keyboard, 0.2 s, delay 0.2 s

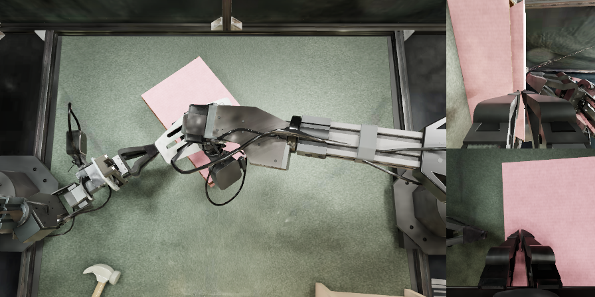R -81 602 149, -32 93 20, 80 15 58, 0. L -138 612 108, 79 15 60, 12 -99 8, 0. Camera 712, 0 98 18, 100 0 0

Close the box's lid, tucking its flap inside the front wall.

R> f3 L> a6 r2 s1 q1
